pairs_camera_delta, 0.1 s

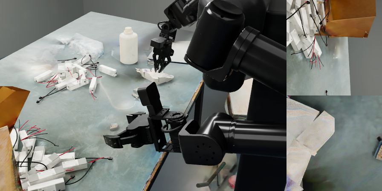R 75 -123 1660, -22 89 39, -86 -37 36, 9. L -85 92 964, -83 1 56, 50 -42 76, 107. Camera 753, 0 -87 -49

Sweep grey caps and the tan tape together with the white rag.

R: position x=-11 y=+4 z=-10 rotation rx=-0.5 ry=+8.1 rz=+5.1 grip=-9
